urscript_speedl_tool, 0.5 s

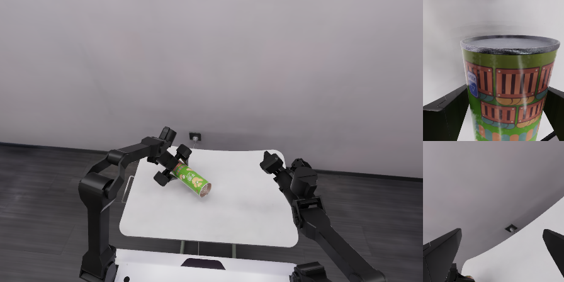R 226 630 414, -18 27 95, 66 75 -9, 86. L -124 822 479, 37 92 11, 61 -33 72, 65. Camera 890, 1 78 62, 100 -1 0

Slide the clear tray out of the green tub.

speedl(in_tool([-0.004, 0.000, 0.001, 0.01, 0.02, 0.04]), a=5) # right
rq_move(0) # right
speedl(in_tool([0.008, -0.019, -0.010, 0.01, -0.02, -0.01]), a=5) # left
rq_move(80) # left
